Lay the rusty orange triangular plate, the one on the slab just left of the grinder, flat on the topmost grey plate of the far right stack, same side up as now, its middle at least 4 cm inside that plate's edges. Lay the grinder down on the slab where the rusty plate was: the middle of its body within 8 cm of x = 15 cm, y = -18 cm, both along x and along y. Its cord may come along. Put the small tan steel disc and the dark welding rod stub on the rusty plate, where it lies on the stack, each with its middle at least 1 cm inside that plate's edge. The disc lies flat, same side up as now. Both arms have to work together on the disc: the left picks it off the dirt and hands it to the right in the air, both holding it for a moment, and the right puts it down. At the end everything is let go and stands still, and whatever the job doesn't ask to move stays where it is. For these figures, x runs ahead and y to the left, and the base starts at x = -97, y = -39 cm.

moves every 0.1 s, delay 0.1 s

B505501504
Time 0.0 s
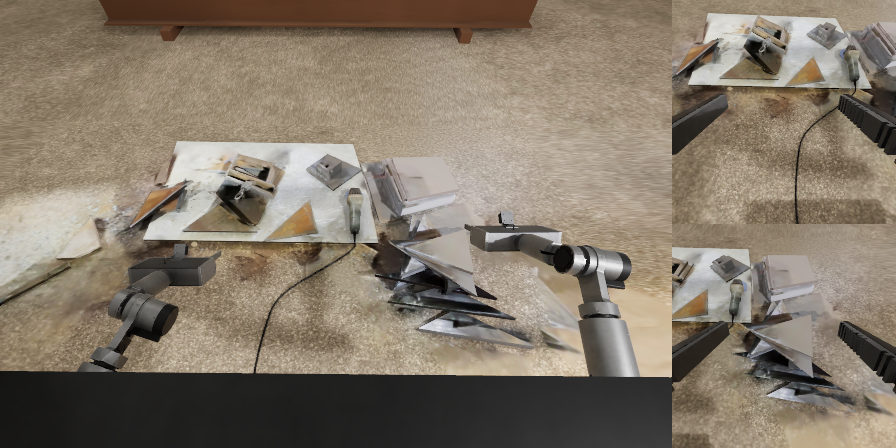C554 R602680377500569572600499501093e605636252 L409693362502568573600498500092e402638235 E500554

L501498502 B510501505
R499499501 L500497502 B514502505
L500498502 B518503506
L501499502 B519503506
L501499501 B519503506
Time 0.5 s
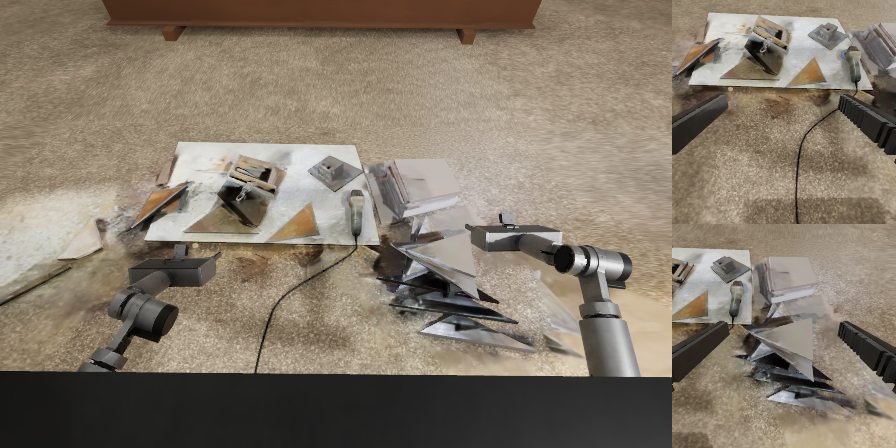C554 R601680377500569572600499501093e605636251 L409693362502569573600498500092e402638234 E500554

L500499501 B519503506
B518503506
B518503506
B518503506
B518503506
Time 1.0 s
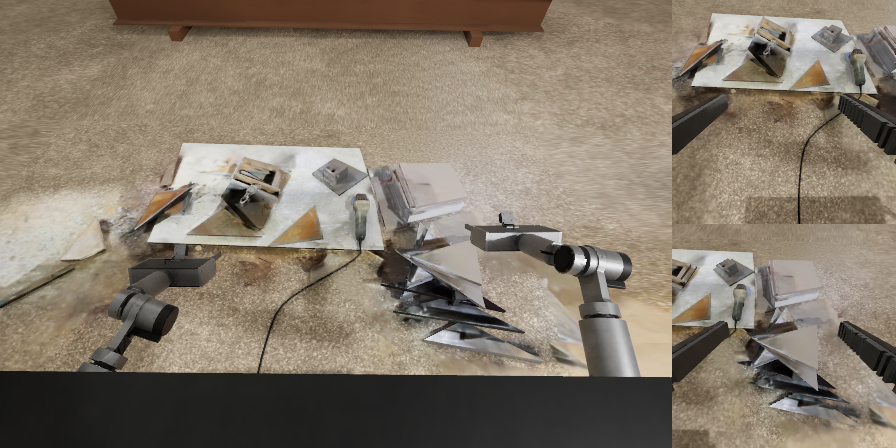C554 R601680377500569572600499501093e605636251 L409693362502569573600498500092e402638234 E500554

B519503506
B519503506
B519503506
B519503506
B518503506
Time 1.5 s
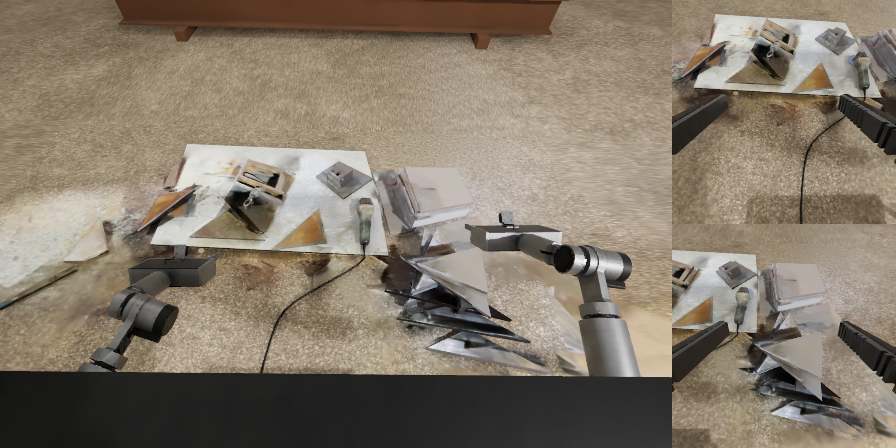C554 R601680377500569572600499501093e605636251 L409693362502569573600498500092e402638234 E500554

B518503506
B518503506
B519503506
B519503506
B519503506
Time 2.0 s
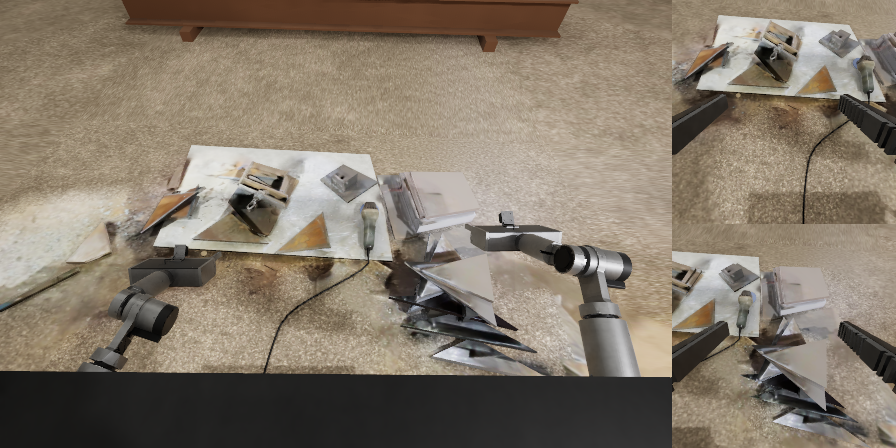C554 R601680377500569572600499501093e605636251 L409693362502569573600498500092e402638234 E500554

B519503506
B518502506
B518502506
B518502506
B519503506
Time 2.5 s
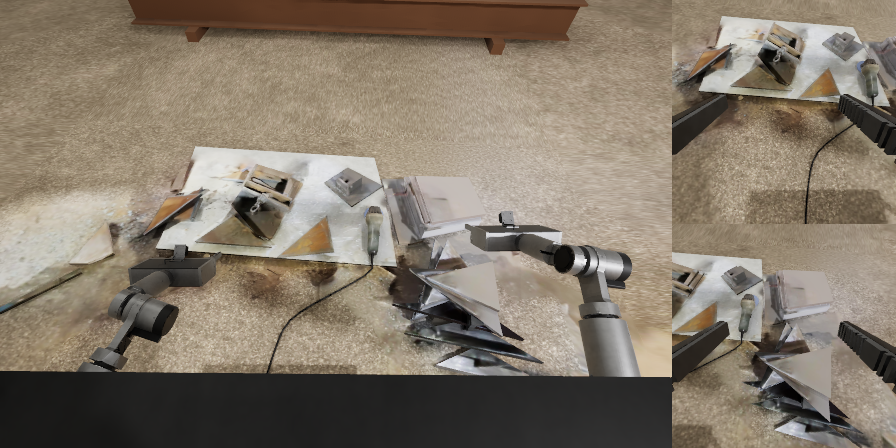C554 R601680377500569572600499501093e605636251 L409693362502569573600498500092e402638234 E500554

B519503506
B519503506
B519503506
B518503506
B518503506
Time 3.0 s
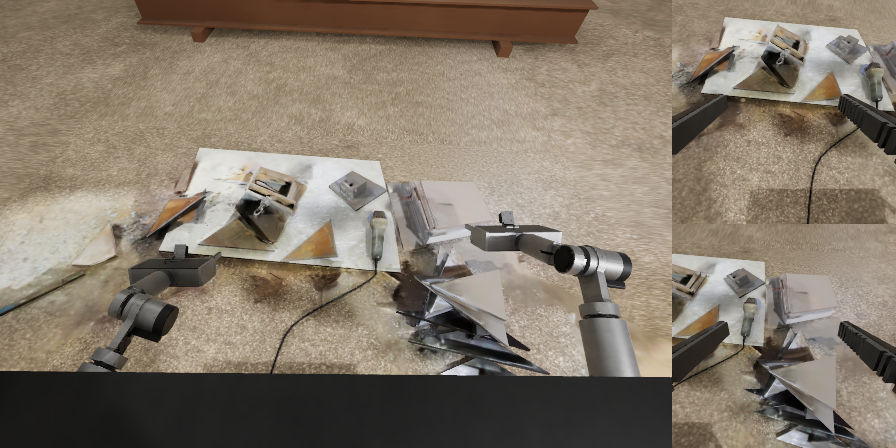C554 R601680377500569572600499501093e605636251 L409693362502569573600498500092e402638234 E500554

B518503506
B519503506
B519503506
B519503506
B519503506
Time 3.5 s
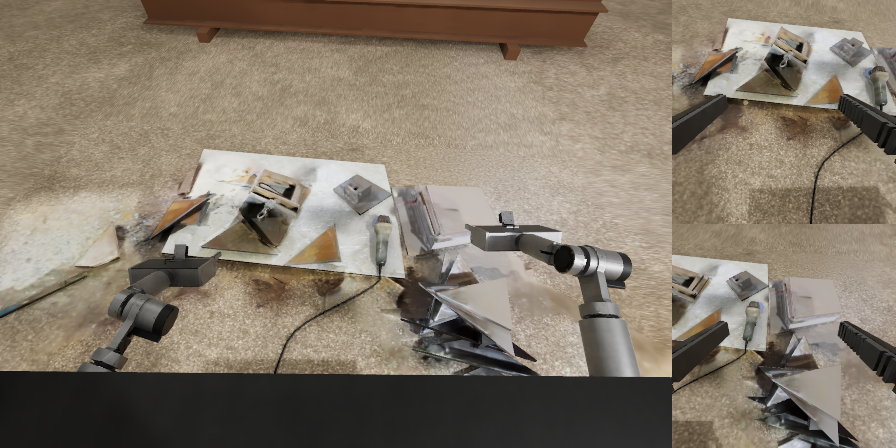C554 R601680377500569572600499501093e605636250 L409693362502569573600498500092e402638234 E500554

B518503506
B518503506
B518503506
B519503506
B519502506
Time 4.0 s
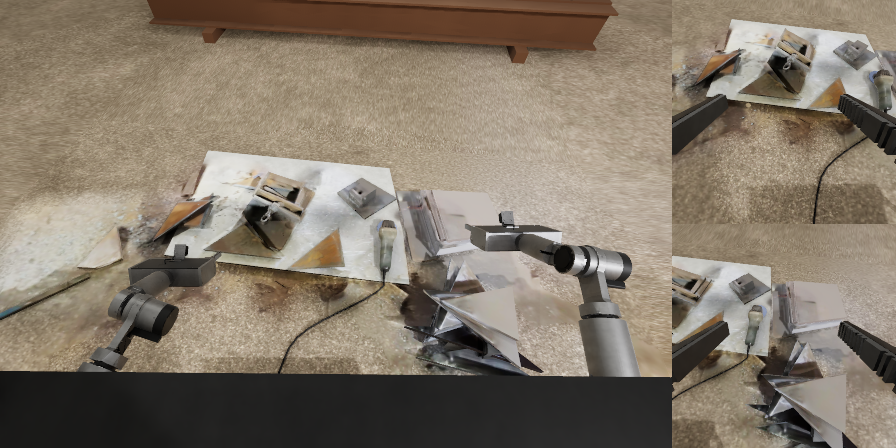C554 R601680377500569572600499501093e605636251 L409693362502569573600498500092e402638234 E500554

B519502506
B519502506
B519503506
B519503506
B519503506
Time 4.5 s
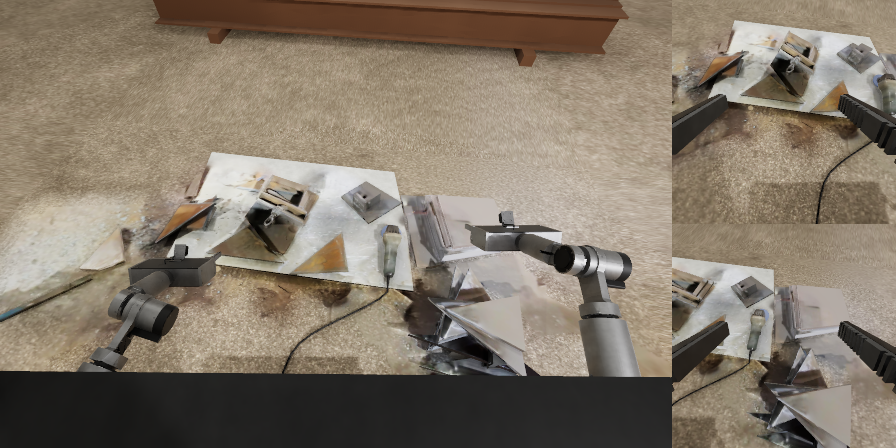C554 R601680377500569572600499501093e605636251 L409693362502569573600498500092e402638234 E500554

B518503506
B518503506
B518503506
B518503506
B519503506
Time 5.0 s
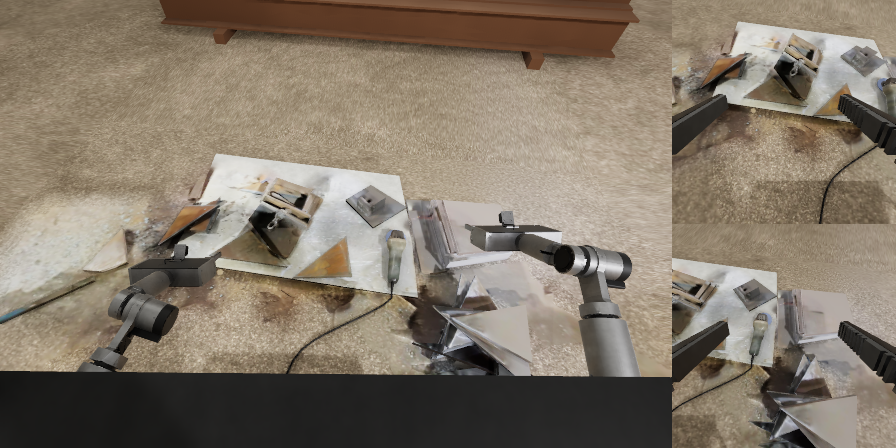C554 R601680377500569572600499501093e605636251 L409693362502569573600498500092e402638234 E500554

B519503506
B519503506
B519503506
B519502506
B518502506
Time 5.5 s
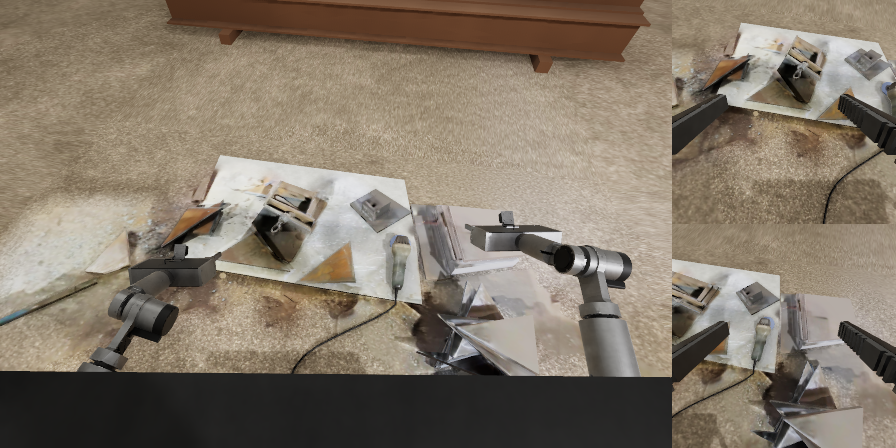C554 R601680377500569572600499501093e605636251 L409693362502569573600498500092e402638234 E500554

B518502506
B518503506
B519503506
B519503506
B519503506
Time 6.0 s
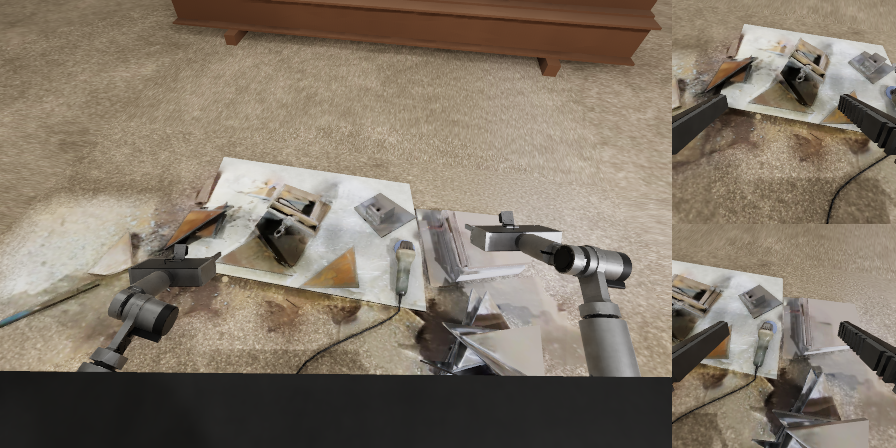C554 R601680377500569572600499501093e605636251 L409693362502569573600498500092e402638234 E500554

B519503506
B519503506
B519503506
B519502506
B518502506
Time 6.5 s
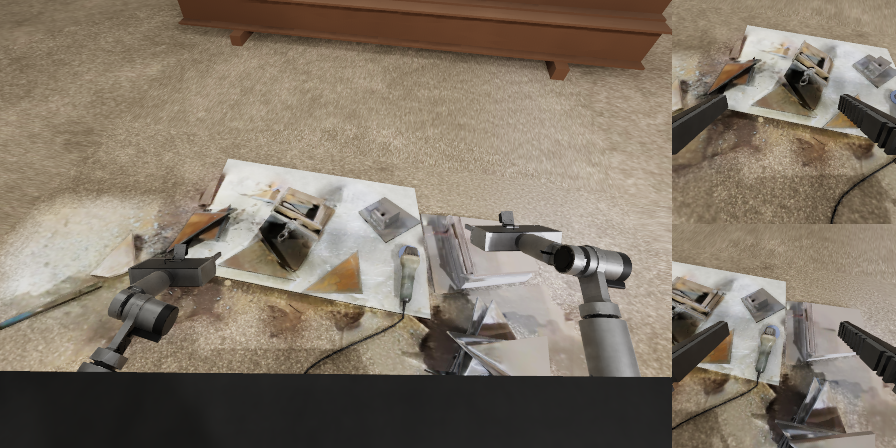C554 R601680377500569572600499501093e605636251 L409693362502569573600498500092e402638234 E500554

B518502506
B518503506
B519503506
B519503506
B519503506
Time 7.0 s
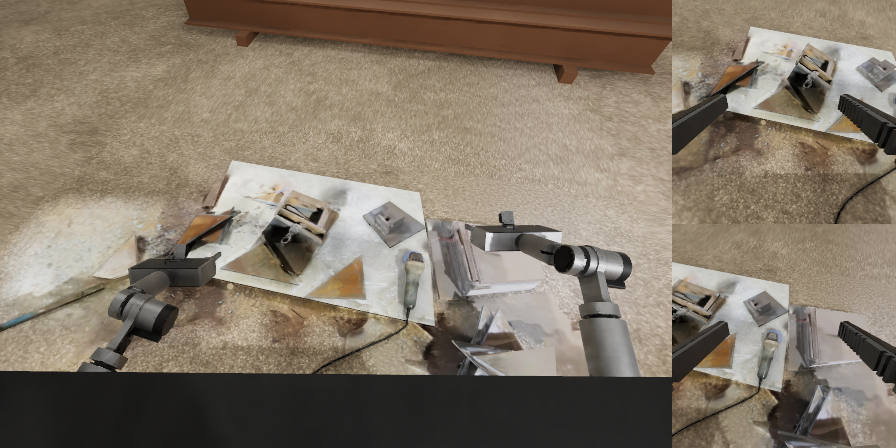C554 R601680377500569572600499501093e605636251 L409693362502569573600498500092e402638234 E500554

B519503506
B519503506
B519503506
B519502506
B518502506
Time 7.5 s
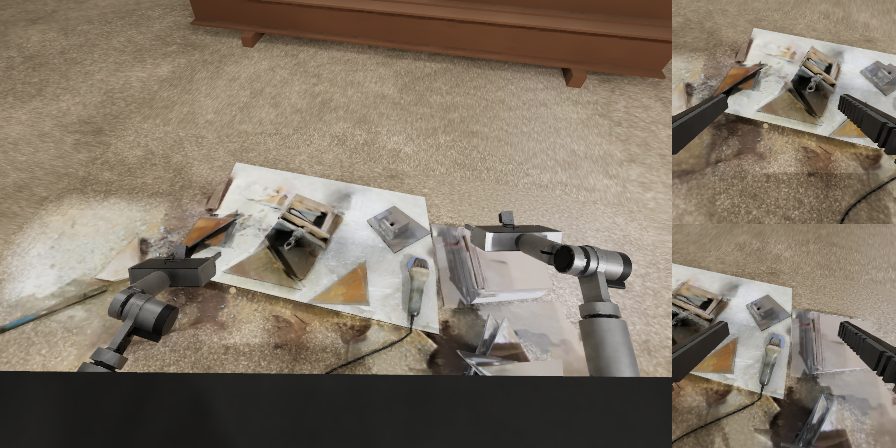C554 R601680377500569572600499501093e605636251 L409693362502569573600498500092e402638234 E500554

B518502506
B518503506
B519503506
B519503506
B519503506
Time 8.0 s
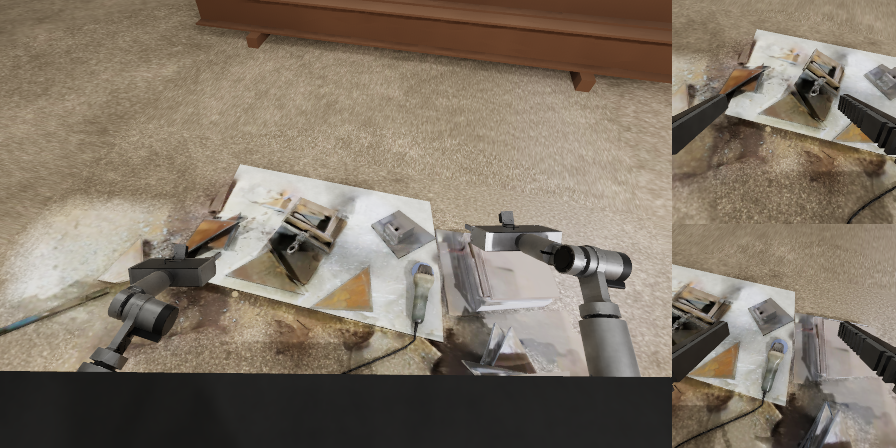C554 R601680377500569572600499501093e605636251 L409693362502569573600498500092e402638234 E500554

B519503506
B518502506
B518502506
B518502506
B519503506
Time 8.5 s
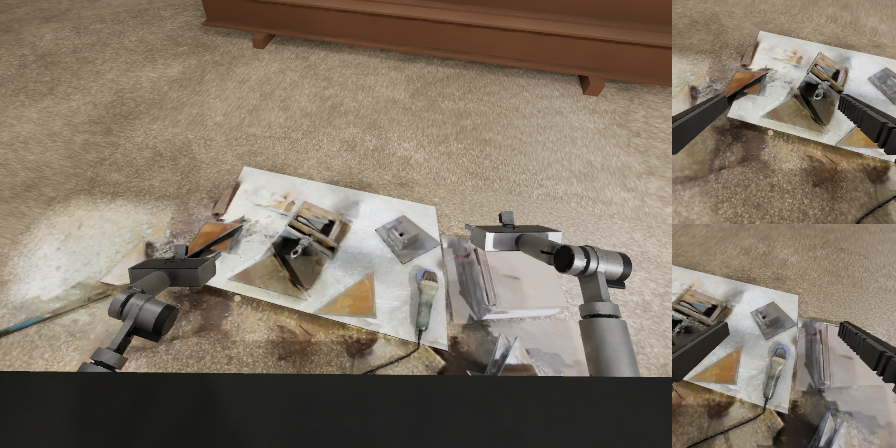C554 R601680377500569572600499501093e605636251 L409693362502569573600498499092e402638235 E500554

B519503506
B519503505
B519503506
B519503506
B519502506
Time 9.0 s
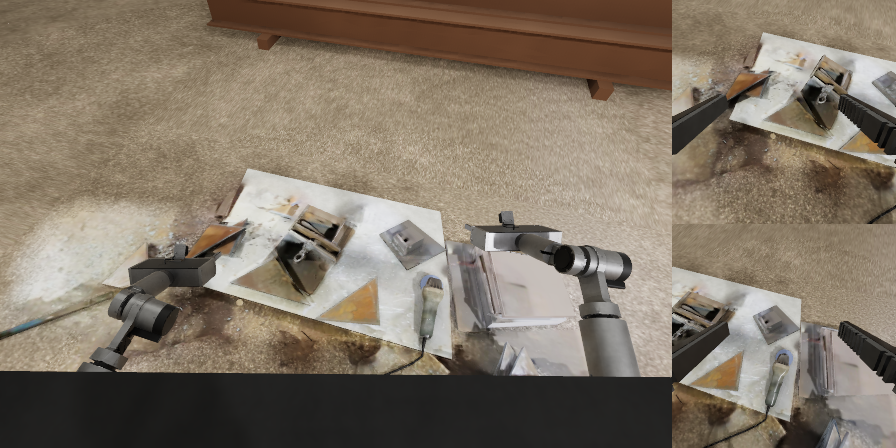C554 R601680377500569572600499501093e605636251 L409693362502569573600498500092e402638234 E500554

B519502506
B518502506
B518503506
B518503506
B519503506
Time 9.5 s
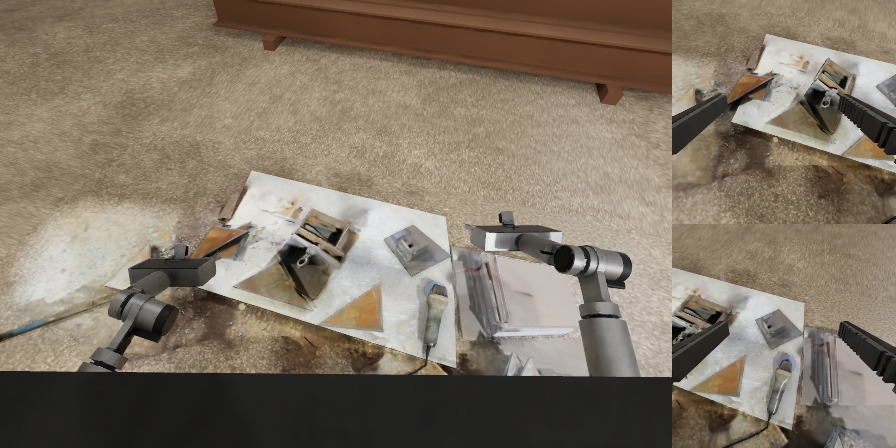C554 R601680377500569572600499501093e605636251 L409693362502569573600498500092e402638235 E500554

B519503506
B519502506
B519502506
B519502506
B519503506
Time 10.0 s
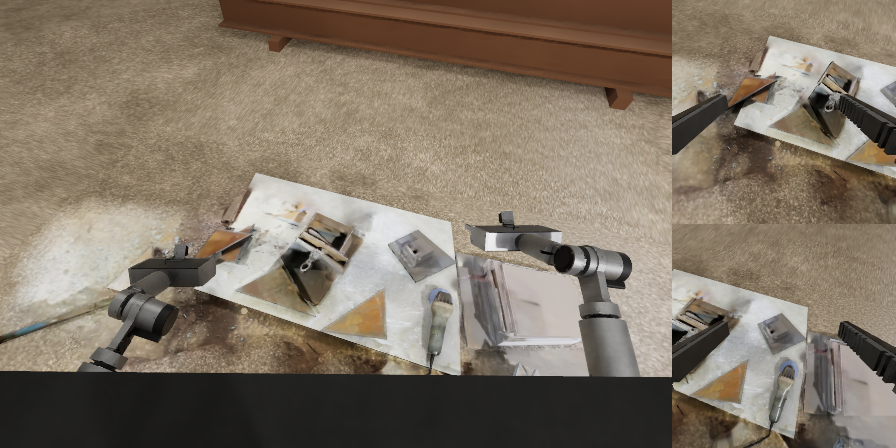C554 R601680377500569572600499501093e605636251 L409693362502569573600498500092e402638234 E500554

B519503506
B519503506
B519503506
B518503506
B518502506
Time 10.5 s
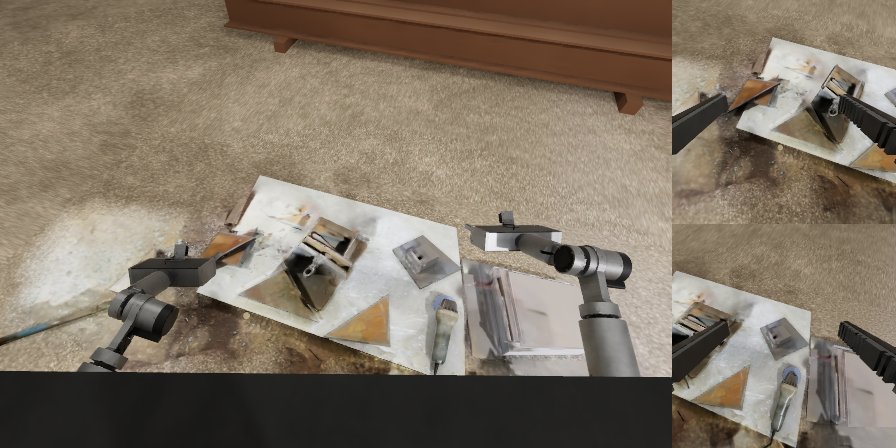C554 R601680377500569572600499501093e605636251 L409693362502569573600498500092e402638234 E500554

B518502506
B519502506
B519503506
B519503506
B519503506
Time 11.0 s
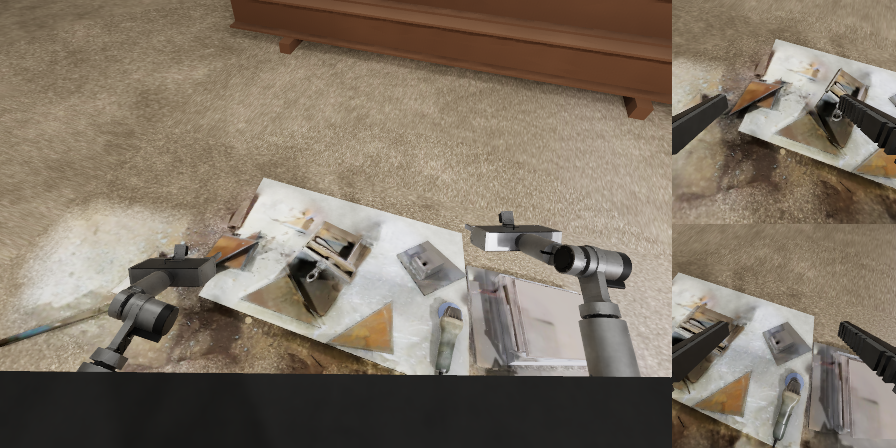C554 R601680377500569572600499501093e605636251 L409693362502569573600498500092e402638234 E500554

B519502506
B519502506
B519502506
B519503506
B518503506
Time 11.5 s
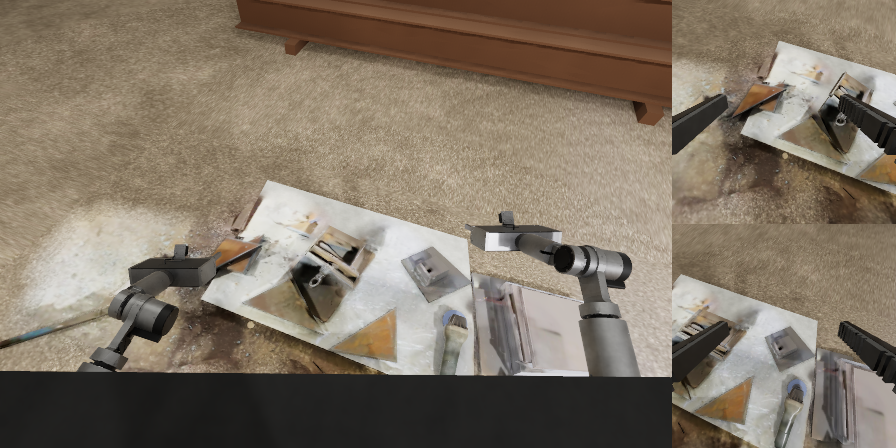C554 R601680377500569572600499501093e605636251 L409693362502569573600498499092e402638234 E500554

B518503506
B518502506
B519502506
B519502506
B519503506
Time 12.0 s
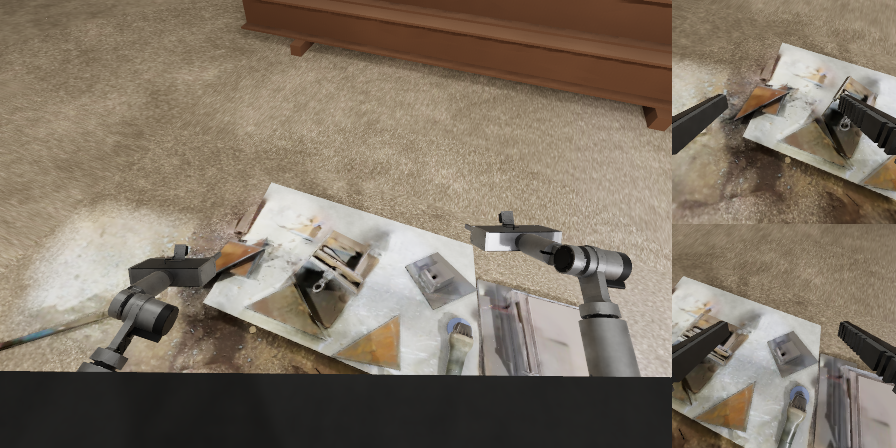C554 R601680377500569572600499501093e605636251 L409693362502569573600498500092e402638234 E500554

B519503506
B519503506
B519502506
B519502506
B514502504
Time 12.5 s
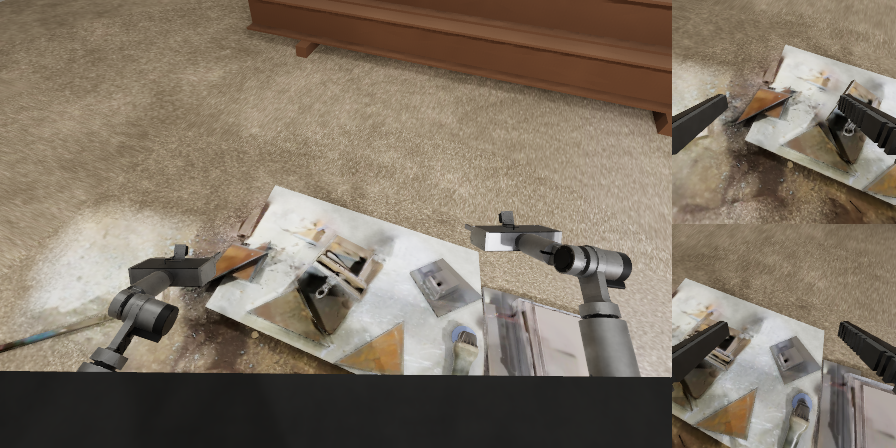C554 R601680377500569572600499501093e605636250 L409693362502569573600498500092e402638234 E500554

B509501502
hold
hold
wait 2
R497503499500496498500 L506500497499500497500
R495505498499492496500 L512501495498500495500
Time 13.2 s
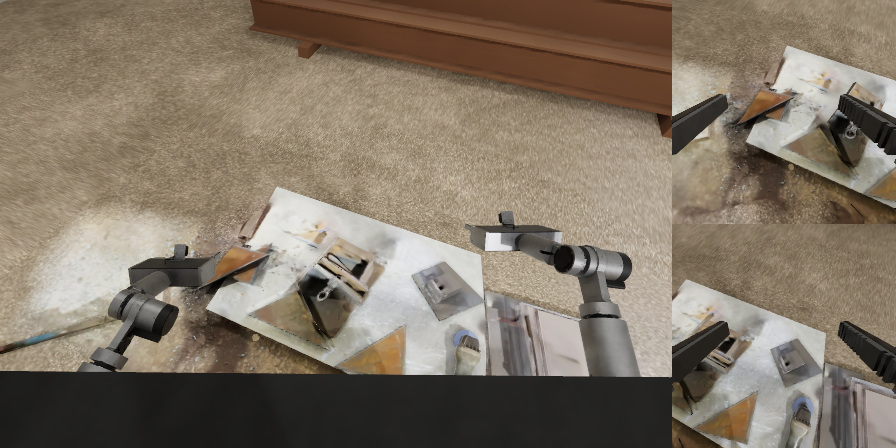C554 R601681377498569572600497505093e608635251 L411693362503569572600496499092e403638234 E500554

R492510497498485492488 L518502493497500493500
R490514495498479489488 L523502491496500490500
R490514495498478489485 L529502488495499488500
R489515495498478489489 L533502486495499486500
R488514495498478489487 L535502486495500485500
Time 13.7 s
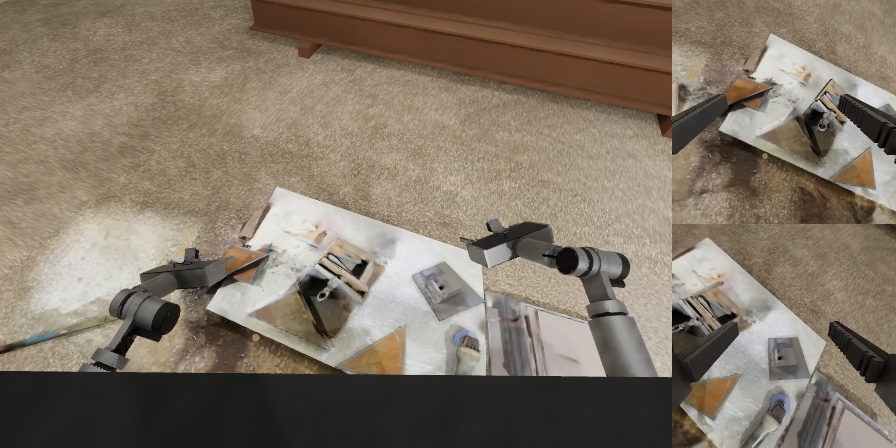C554 R595688374486573566589480540073e615634253 L424694357516572567597477501092e403638234 E500554

R489514495498478489490 L535503486494500486500
R489514495498478488487 L535503486494500486500
R489515495498478488490 L535502486495500485500
R488514496498478489487 L535502486495499485500
R488514495498478489489 L535502486494499485500
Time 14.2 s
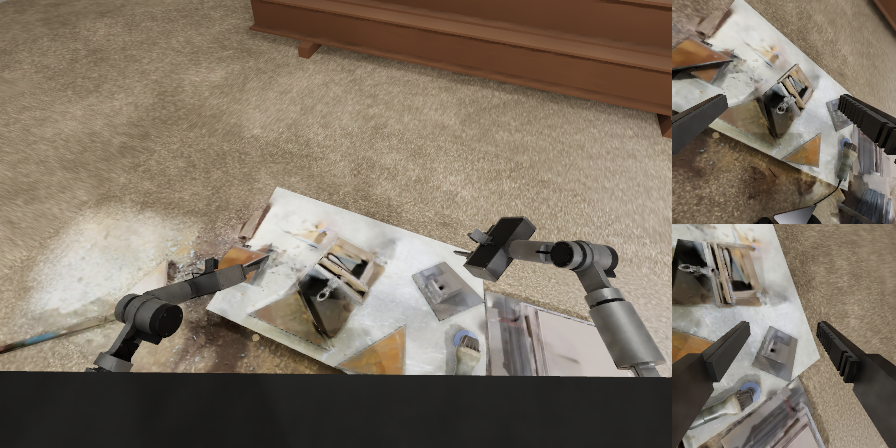C554 R588696371477580555558465574051e621630259 L443695349536572560587451506092e405638232 E500554

R488514495498478489486 L535502486494500485500
R489514495498478489490 L535502486494500486500
R488514496498478489487 L535502486494499486500
R488514496498478488490 L535502486495499485500
R488514495498478488487 L535502486495500485500
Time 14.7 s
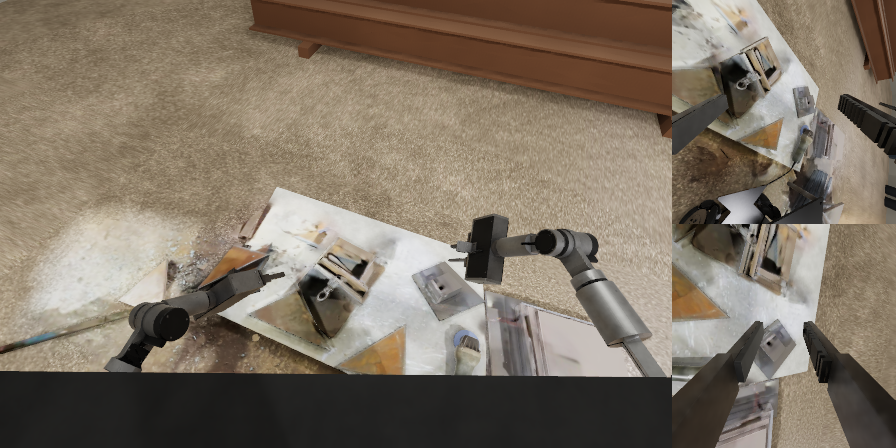C554 R581705368476589539507461592028e619627270 L464696340557564552568428514092e408639231 E500554

R488514495498478489490 L534502486494500485500
R488514495498478489486 L534502486494500485500
R488514495498478488489 L534502486495499486500
R488514496498478488490 L530501488495499488500
R488514496498478489493 L526501490496500489500
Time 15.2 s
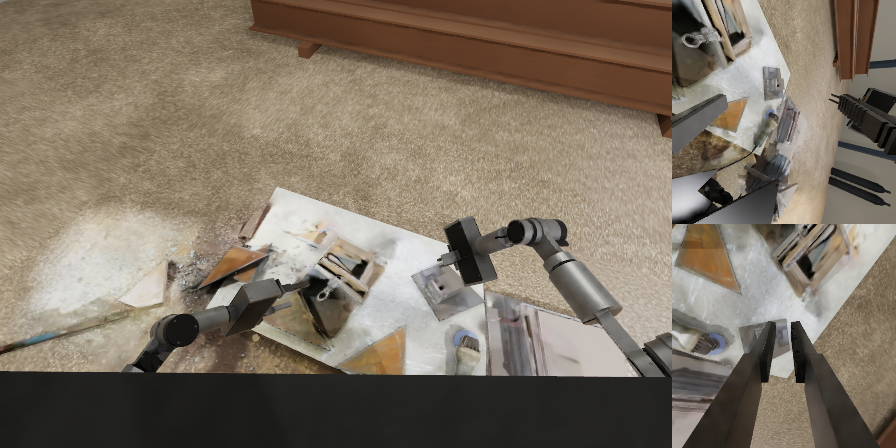C554 R575714365482595526460469586006e613624279 L482698333572552546547415523092e409639230 E500554

R491509497499484492492 L519500493497500492500
R493506498499490495495 L514500494497500494500
R497503499499495498500 L508500497499500497500
L502500500
hold
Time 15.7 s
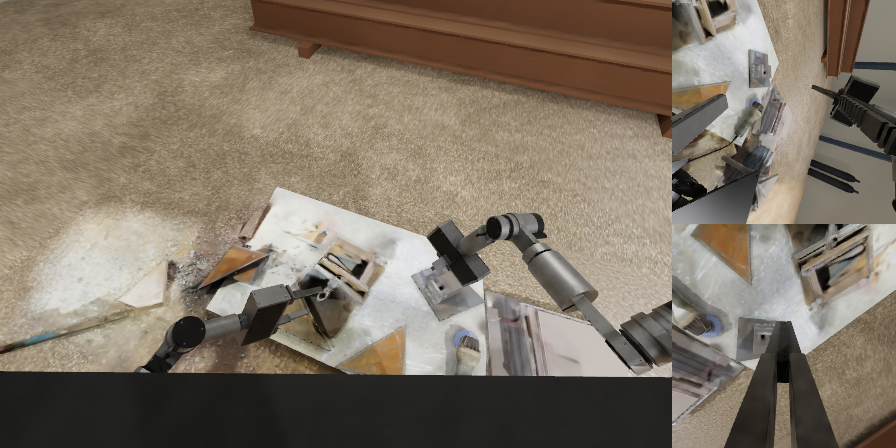C554 R573716364485596522447473580000e609623283 L487698331575548545541412525092e409640231 E500554

hold
R500507500e500507499 L500507500e500507500
R500514500e500514499 L500514500e500514500
R500518500e500518500 L500517500e500518500
R500518500e500518500 L500517500e500518500
R500518500e500518500 L500518500e500517500
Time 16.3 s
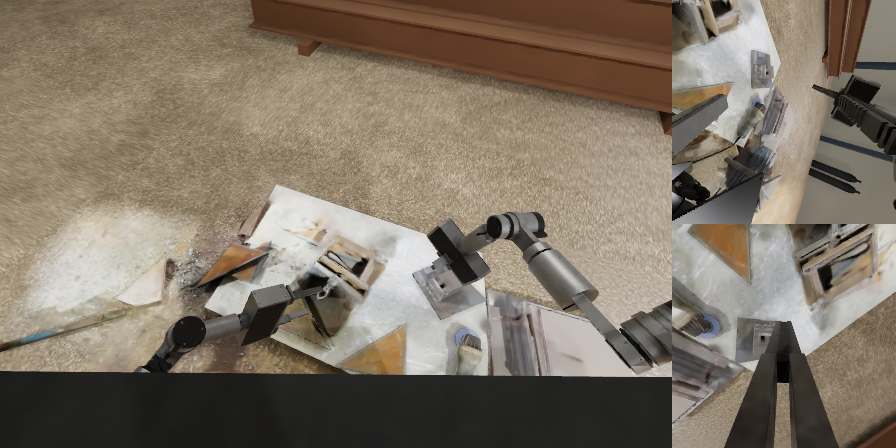C554 R573716364485596523447473580000e609622283 L487698331575548545541412525092e409639231 E500554

R500518500e500518500 L500518500e500517500
R500517500e501518499 L500518500e500517500
R500517500e501518499 L500518500e500517500
R500518500e500518500 L500517500e500517500
R500518500e500518499 L500517500e500517500
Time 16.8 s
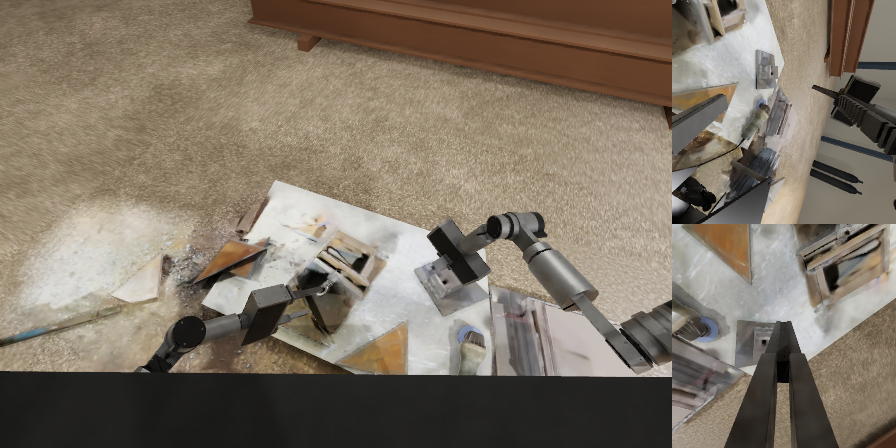C554 R573716364485596522446473580000e609622283 L487698331575548545541412525092e409639231 E500554

R500517500e500518500 L500517500e500517500
R500517500e501518500 L500518500e500517500
R500518500e501518500 L500518500e500518500
R500518500e500518500 L500518500e500517500
R500517500e500517500 L500518500e500517500
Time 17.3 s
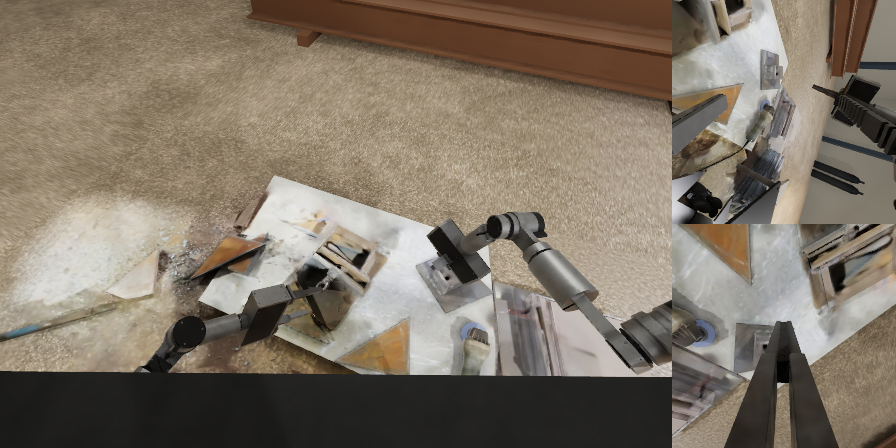C554 R573716364485596522447473580000e609622283 L487698331575548545541412525092e409639231 E500554

R500517500e500518500 L500517500e500517500
R500518500e500518500 L500517500e500518500
R500518500e500518500 L500518500e500518500
R500518500e500518500 L500518500e500517500
R500517500e500517500 L500518500e500517500
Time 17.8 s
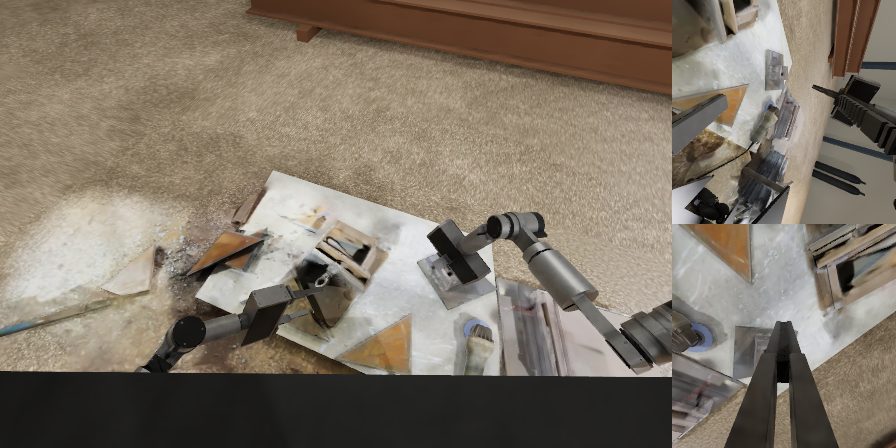C554 R573716364485596522447473580000e609622283 L487698331575548545541412525092e409639231 E500554

R499517500e500518500 L500518500e500517500
R500518500e500518500 L501517500e500518500
R500518500e500518500 L500517500e500518500
R500517500e500517500 L500518500e500517500
R500517500e500517500 L500518500e500517500
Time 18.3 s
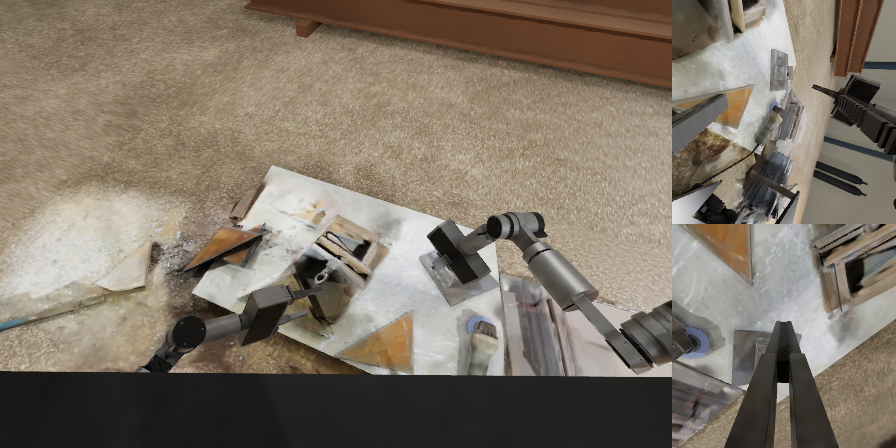C554 R573716364485596522447473580000e609622283 L487698331575548545541412525092e409639231 E500554

R500518500e500518500 L500518500e500518500
R500518500e500518500 L500517500e500518500
R500518500e500518500 L500517500e500518500
R500517500e500518500 L500518500e500518500
R500517500e500517500 L500518500e500517500
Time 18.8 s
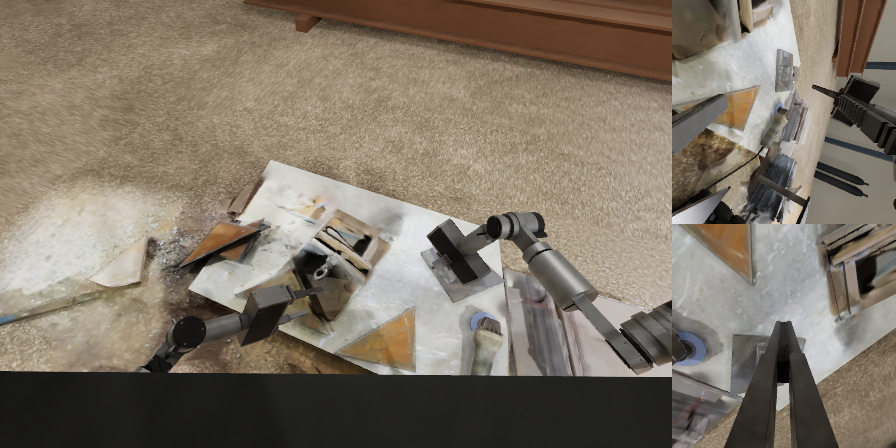C554 R573716364485596522446473580000e609622283 L487698331575548545541412525092e409639231 E500554

R500518500e500517500 L500518500e500517500
R500518500e500518500 L500517500e500518500
R500518500e500518500 L500517500e500518500
R500517500e500518500 L500518500e500518500
R500517500e500517500 L500518500e500518500
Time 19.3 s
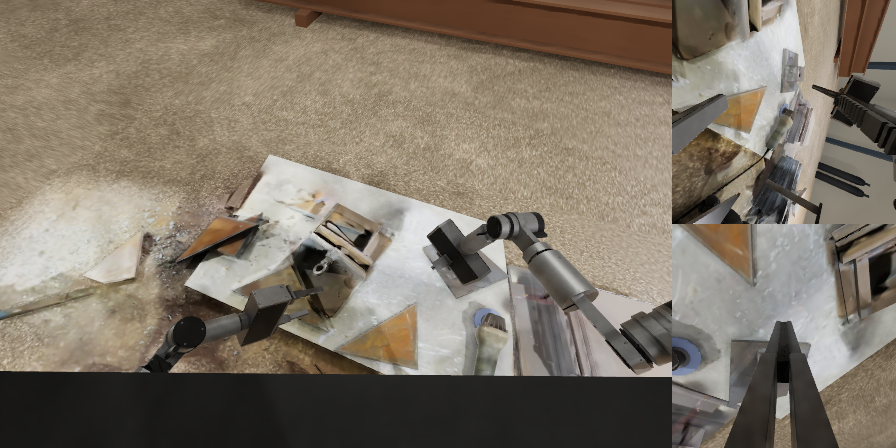C554 R573716364485596522446473580000e609622283 L487698331575548545541412525092e409639231 E500554

R500518500e500517500 L500518500e500517500
R500518500e500517500 L500517500e500517500
R500518500e500518500 L500517500e500518500
R500518500e500518500 L500518500e500518500
R500517500e500518500 L500518500e500518500
